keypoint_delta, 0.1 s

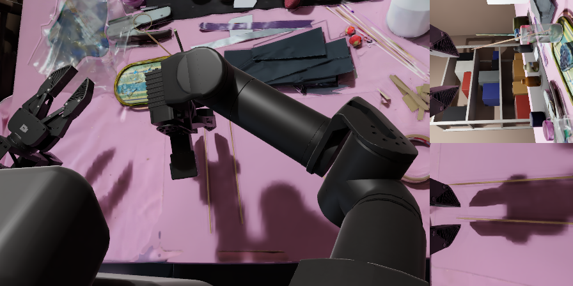R -263 843 238, -4 99 9, -99 -3 -11, 26. L -449 665 302, 60 11 79, -79 -4 61, 43. Camera 894, -25 94 22, 97 26 0

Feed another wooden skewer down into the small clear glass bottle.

R496502511511500484502501486 L500500500504500497497500503
